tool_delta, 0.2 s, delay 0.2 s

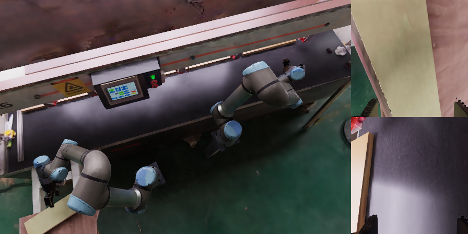R 822 1245 820, 26 75 61, 23 57 -79, 88. L -749 1297 -104, -2 69 -72, 19 -71 -68, 86. Camera 1387, 0 94 33, 100 0 0

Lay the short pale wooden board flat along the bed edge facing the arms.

R500500500500500500499 L496466514484507480501
